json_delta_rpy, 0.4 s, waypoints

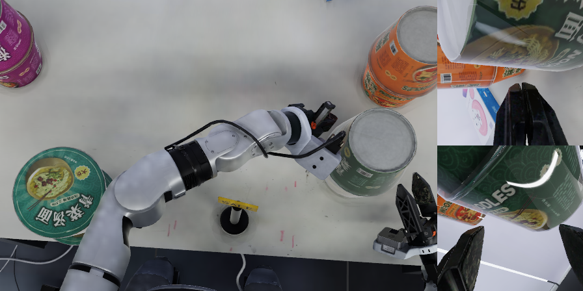R 263 -308 157, 86 44 26, -48 56 67, 65. L 360 -181 160, 37 -73 -58, -47 39 -79, 0. Camera 73 -21 993, 26 2 -96, 9 -100 0

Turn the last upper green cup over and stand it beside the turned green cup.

{"right": {"position": {"x": 12.8, "y": 19.5, "z": 1.8}, "rotation": {"roll": -1.4, "pitch": 1.9, "yaw": 3.4}}, "left": {"position": {"x": -23.1, "y": -22.4, "z": 3.1}, "rotation": {"roll": 1.2, "pitch": -9.0, "yaw": -10.1}}}
